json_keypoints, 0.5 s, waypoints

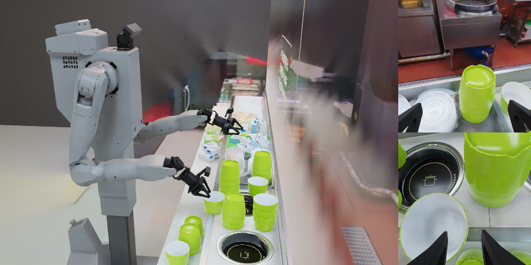R 520 -240 125, 73 11 -68, -1 -99 -16, 36. L 657 208 284, 92 -23 -31, -24 -97 1, 89. Base. Camera 643 -1771 989, -10 93 -34, 99 11 0
{"right": {"points": [432.6, -253.0, 206.7, 520.0, -212.9, 129.8, 519.4, -267.7, 120.6]}, "left": {"points": [546.1, 235.1, 321.8, 643.8, 154.9, 284.2, 669.6, 261.3, 283.7]}, "base": [0.0, 0.0, 0.000]}

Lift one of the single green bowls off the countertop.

{"right": {"points": [459.2, -238.1, 182.9, 543.5, -202.5, 100.3, 537.9, -257.4, 90.1]}, "left": {"points": [547.1, 234.7, 323.6, 644.8, 154.8, 285.3, 670.1, 261.2, 284.0]}, "base": [-0.1, 0.0, 0.000]}
